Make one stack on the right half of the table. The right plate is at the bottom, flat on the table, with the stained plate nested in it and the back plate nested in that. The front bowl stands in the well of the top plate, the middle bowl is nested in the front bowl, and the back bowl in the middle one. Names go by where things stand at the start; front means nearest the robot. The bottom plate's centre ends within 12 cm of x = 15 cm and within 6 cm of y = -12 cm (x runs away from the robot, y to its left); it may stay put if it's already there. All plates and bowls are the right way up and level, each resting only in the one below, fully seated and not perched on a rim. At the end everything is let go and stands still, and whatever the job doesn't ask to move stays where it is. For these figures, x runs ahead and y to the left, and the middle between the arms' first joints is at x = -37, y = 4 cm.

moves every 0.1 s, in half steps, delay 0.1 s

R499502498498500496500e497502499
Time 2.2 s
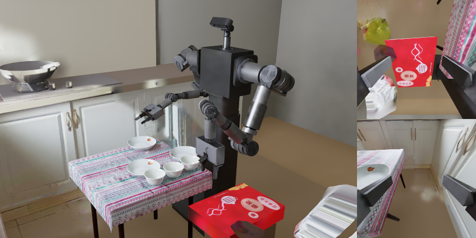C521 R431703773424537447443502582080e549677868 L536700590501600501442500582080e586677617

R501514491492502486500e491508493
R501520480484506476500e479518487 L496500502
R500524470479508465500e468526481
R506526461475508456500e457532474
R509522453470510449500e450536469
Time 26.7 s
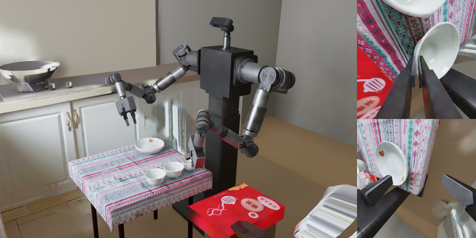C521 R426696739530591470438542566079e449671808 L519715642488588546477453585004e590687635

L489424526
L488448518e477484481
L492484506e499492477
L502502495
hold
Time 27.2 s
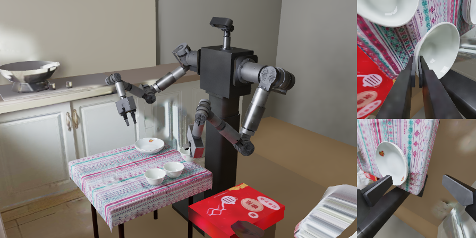C521 R426696739530591470438542566079e449671808 L517704646488588545478453585004e584685634

hold
hold
L488498507e493496499
L457496531502496499498e476488499
L418494564504490498498e457480505
L385488593504486498498e436468507
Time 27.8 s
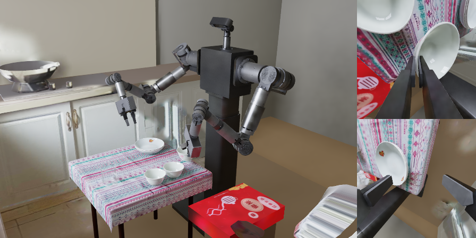C521 R426696739530591470438542566079e449671808 L511704651487588546475452584004e581683634

L369484617503484497498e422456510
L366484631501482497498e415448515
L373486637497480499498e415444520
L386490633496480500498e420440522
L402494618494482502498e429440521
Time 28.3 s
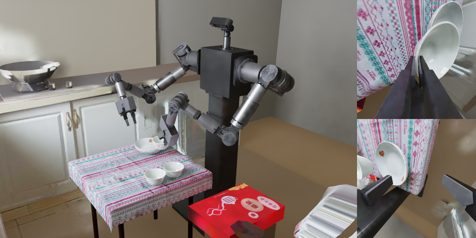C521 R426696739530591470438542566079e449671808 L475702686480587544456451575004e561671638

L421498597495486504498e441446520
L445498570495490504498e456458518
L468498539494494502498e475474513
L487498516e489488505
L495498504
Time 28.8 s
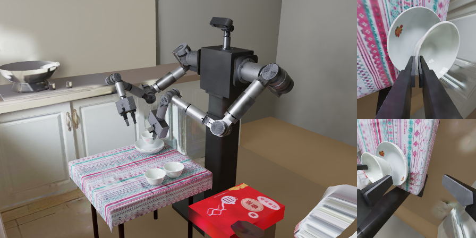C521 R426696739530591470438542566079e449671808 L463702701475589539450454573004e551662641

hold
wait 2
L500510500
L500522500
L500530500498500501498
L500522500
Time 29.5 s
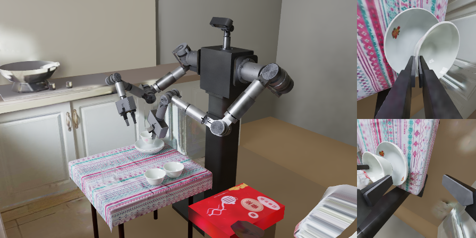C521 R426696739530591470438542566079e449671808 L461704702473588539450453573004e551662642

L501522502
L500528500
L502530499
L502520499
L502512499
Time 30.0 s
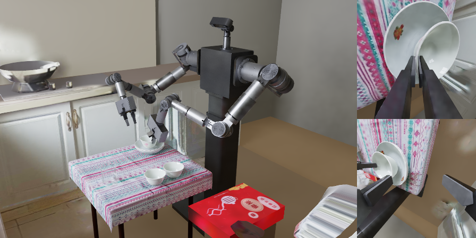C521 R426696739530591470438542566079e449671808 L461710701473589538450454573004e552664642

L500508500
L500506500500500500516
L500502500500500500516
L500502500500500500506
hold
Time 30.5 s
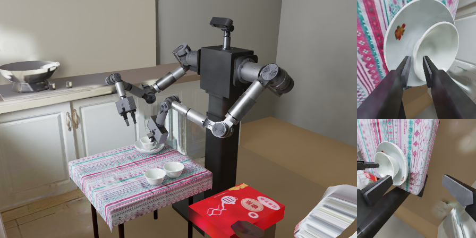C521 R426696739530591470438542566079e449671808 L461712701473589538450454573019e553664642

hold
hold
L507478491500500500508
L515456483500500500508
L526438457504496498500
L533426434506494498500
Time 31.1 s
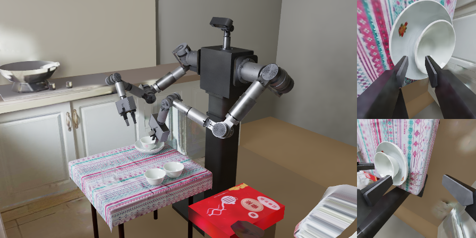C521 R426696739530591470438542566079e449671808 L466705698475589539449454573026e553664639

L519454451504496500500
L501486482
L499500498
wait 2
L506504482502496499500e510508494
L524512438506490498500e538530478
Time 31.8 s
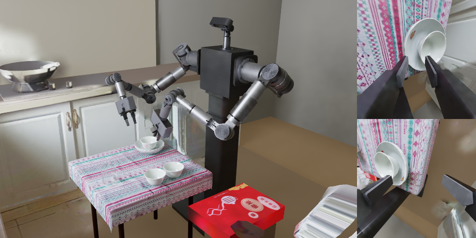C521 R426696739530591470438542566079e449671808 L468698691473588540448452570026e557665632

L549522378508482499500e576554460
L577534325506476500500e612568445
L607540292504470498500e636568442
L627536283497468499500e646558444
L634528300491472499500e639542454
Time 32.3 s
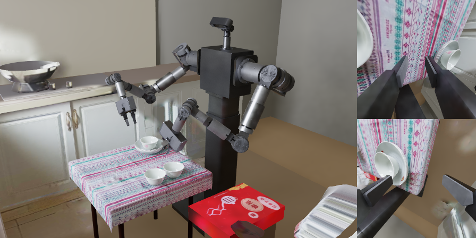C521 R426696739530591470438542566079e449671808 L489704647465586537434449556026e581678622

L620518340488478498500e614526466
L580510400490484498500e571514479
L533506460496494500500e531504491
L508502492
hold
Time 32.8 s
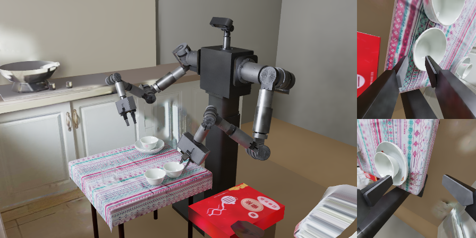C521 R426696739530591470438542566079e449671808 L506707624462588527428453552026e600683616

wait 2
L499512503
L495524504
L496528506
L500522504
L496522506
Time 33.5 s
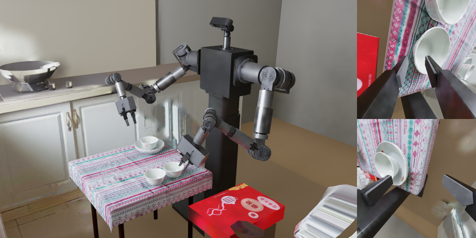C521 R426696739530591470438542566079e449671808 L505711625461588527429453552026e601684617

L492524506
L490526508
L494518507
L497508503502500499474
L500502500502500499474
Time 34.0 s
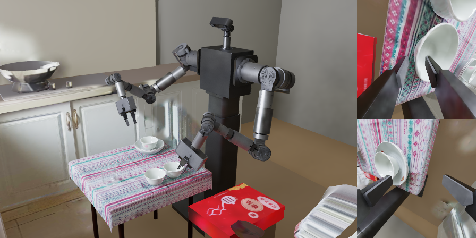C521 R426696739530591470438542566079e449671808 L503716626461588527428453551008e602685619

L500498500500500500492
hold
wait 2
L500488504
L499474509
L498448520
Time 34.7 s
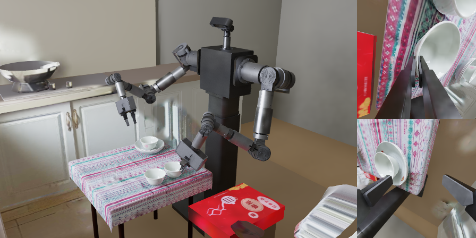C521 R426696739530591470438542566079e449671808 L504714627462588528428453551004e599684619

L496424528
L479414548503504501498
L465414566505506502498
L473446544503504503498
L488480513
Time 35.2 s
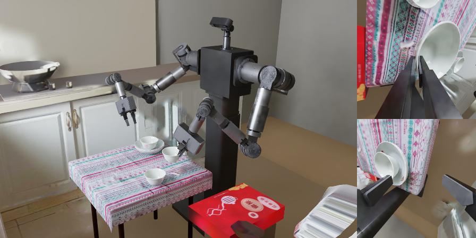C521 R426696739530591470438542566079e449671808 L499696639463588531430452552004e589681620

L498496501
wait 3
L485502517502502499498e489498505
L450504562506504498498e458490519
L410506622507508497498e424480540
L385500673506514498498e394466559
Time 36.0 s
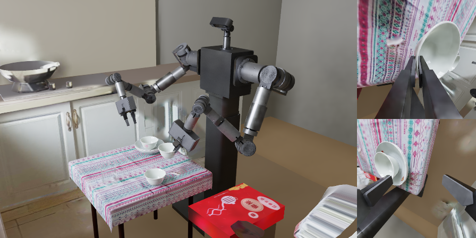C521 R426696739530591470438542566079e449671808 L490697651465587534429451552004e579678625

L380492703500516500498e383452572
L391486707494516502498e386442580
L412484690492516506498e398438577
L436482650490512506498e423444564
L465486592493508503498e453462543
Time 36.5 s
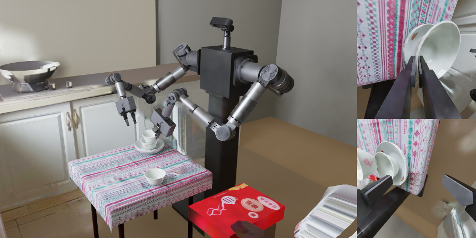C521 R426696739530591470438542566079e449671808 L466697695468588535436453560004e557668640

L484490539e480482519
L495496509
hold
hold
hold
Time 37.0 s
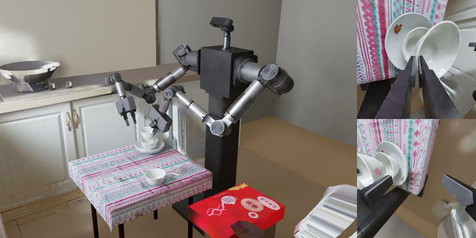C521 R426696739530591470438542566079e449671808 L463696703468589534438454563004e551663645

hold
L500512500
L500524500
L502530499
L502522499
L502522499e502500488
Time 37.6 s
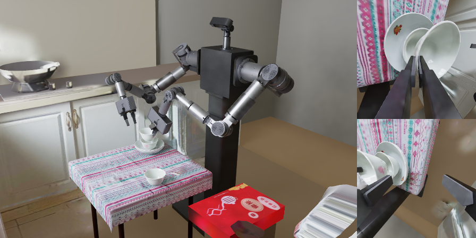C521 R426696739530591470438542566079e449671808 L463700702468588534438453563004e552665644

L500528500e504500488
L500532496
L501530497
L502526499
L502518499
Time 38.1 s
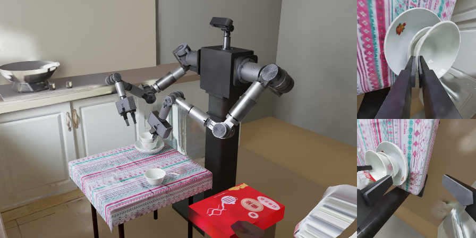C521 R426696739530591470438542566079e449671808 L462706702468588534438453563004e554666643

L500512500
L500506500499500498516
L501502502499500498516
L500500500500500500507
hold
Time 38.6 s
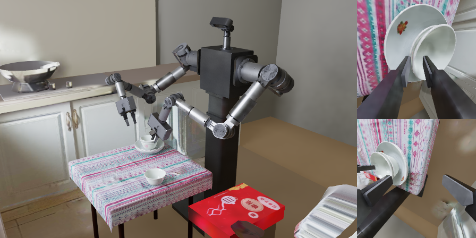C521 R426696739530591470438542566079e449671808 L463708702468589534437454563019e554666642

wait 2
L508480492500500500508
L515458483500500500508
L520436455502486499500
L522424428504472498500
L512454452503482501500
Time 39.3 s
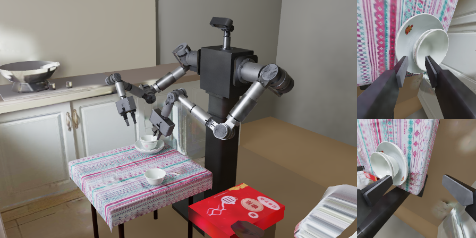C521 R426696739530591470438542566079e449671808 L467698697468589532433454558026e555666640

L503488486
hold
hold
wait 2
L500510459500488500500e516512487
L508538352504456498500e563542454
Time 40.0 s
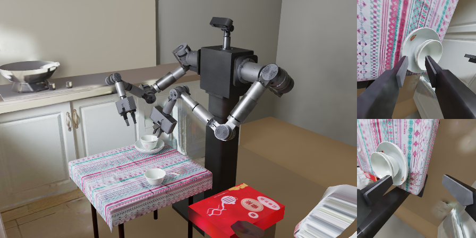C521 R426696739530591470438542566079e449671808 L467694691464588531429453553026e558667636

L537570227503422497500e621568420
L538554305500446496500e589546444
L568550288497444497500e603540445
L596540233492426501500e629542436
L598538271491440499500e614530446
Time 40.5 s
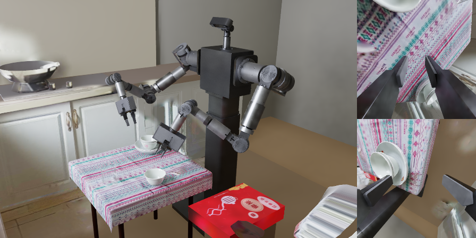C521 R426696739530591470438542566079e449671808 L480706627453588502412453501026e579678623

L549516404496478500500e553510476
L514506481
hold
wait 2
L494510500
L488520503
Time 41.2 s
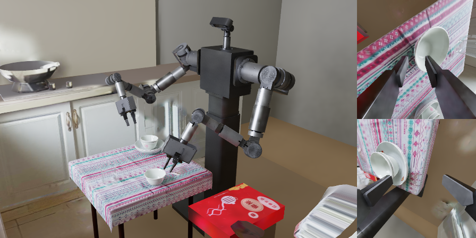C521 R426696739530591470438542566079e449671808 L486708616453588496412453493026e591681617

L490522502
L490522502
L487524501
L487526499
L491518499
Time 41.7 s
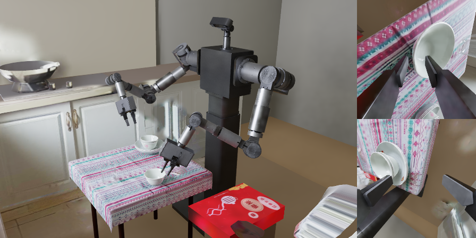C521 R426696739530591470438542566079e449671808 L482714616453588496412453493026e591681619

L498508501500498500474
L500502500500500500474
L501500502500500500491
hold
hold
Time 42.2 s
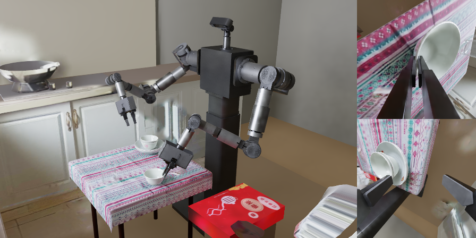C521 R426696739530591470438542566079e449671808 L482716616453588496412453493003e590682619

hold
L500488504
L499474509
L497446519
L495424526
L491426530501508502499
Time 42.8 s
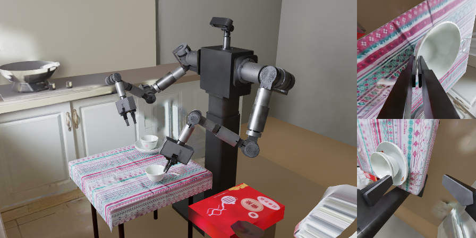C521 R426696739530591470438542566079e449671808 L483710619454589496411454492002e588681619

L488438529501516502499
L492464512501510502499
L494486502
hold
hold
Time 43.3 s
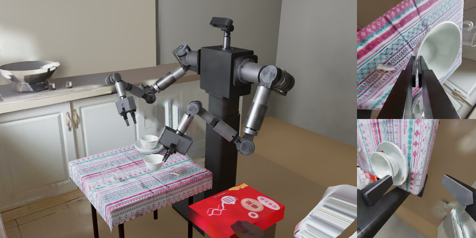C521 R426696739530591470438542566079e449671808 L482700623454589500411454498002e580676619

hold
L482498535502512499499e482494508
L439492631504538498499e437478526
L404476739504568500499e389452550
L403458804503588503499e363430572
L431446810498588505499e363414582
L465450757493572505499e389416578
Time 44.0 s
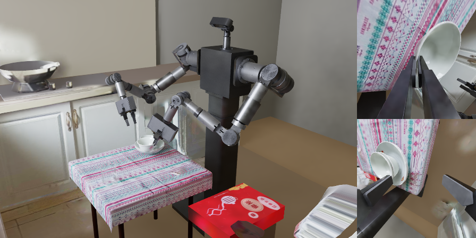C521 R426696739530591470438542566079e449671808 L464694682463588529426453548002e560666629

L487466661495546504499e430440555
L494482565496518502499e471472523
L498494512
hold
hold
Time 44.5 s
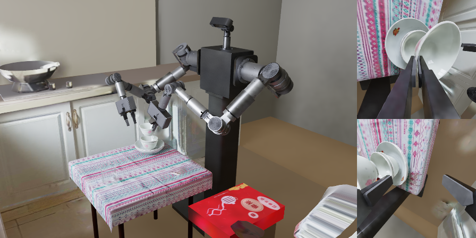C521 R426696739530591470438542566079e449671808 L462690702468589533438454563002e548657638

hold
L503512501
L506524504501500497499
L508526508
L507522506
L503524503
L500528500
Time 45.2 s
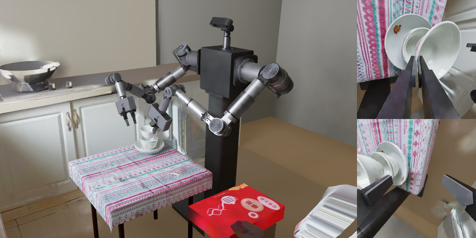C521 R426696739530591470438542566079e449671808 L463695703468589534437454563002e549659639

L502530499e511522517
L502530499e512522519
L502530506
L502530504
L503522501
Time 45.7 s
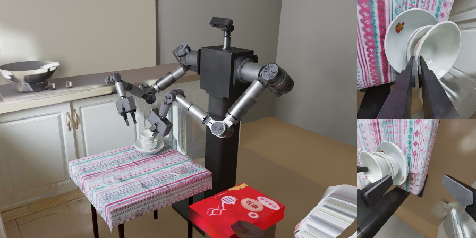C521 R426696739530591470438542566079e449671808 L463703703468589533437454562002e552663641

L502512499
L500510500
L500506500500500500517e503508514
L500502500500500500517e503506512
L500500504502500499507
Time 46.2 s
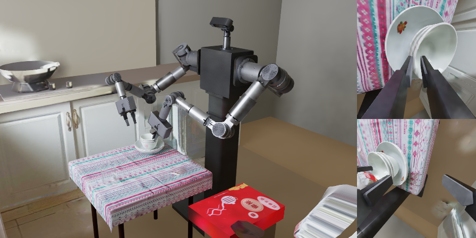C521 R426696739530591470438542566079e449671808 L463705703468589533437454563019e553665642

hold
hold
hold
L508478492500500500508
L515458485500500500508
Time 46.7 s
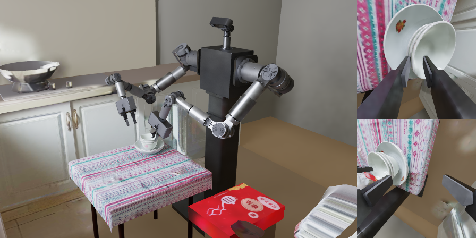C521 R426696739530591470438542566079e449671808 L464705703469589534437454563021e553665642

L523430473500500500527
L529410466500500500524
L527400465499500503537
L527400465499500503530
L513440479501500502513
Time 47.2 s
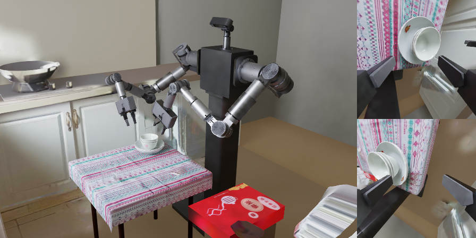C521 R426696739530591470438542566079e449671808 L471685696470589533437455563074e551661637

L500480494
hold
hold
hold
hold
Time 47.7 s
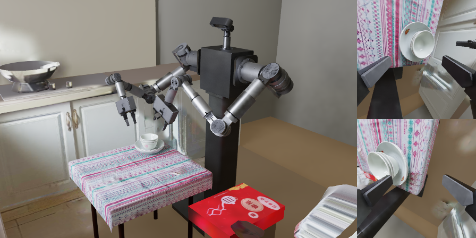C521 R426696739530591470438542566079e449671808 L472679694468589534438453563080e550658635

hold
hold
hold
hold
hold
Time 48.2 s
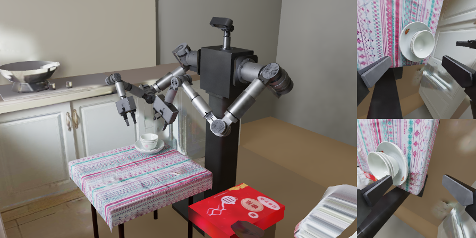C521 R426696739530591470438542566079e449671808 L472679694468589534438453563080e550658635

hold
hold
hold
hold
hold
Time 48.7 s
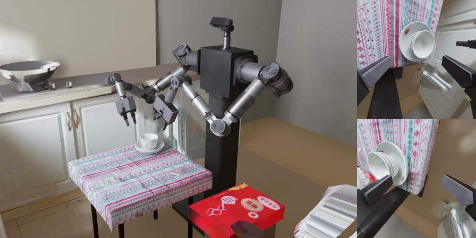C521 R426696739530591470438542566079e449671808 L472679694468589534438453563080e550658635

done
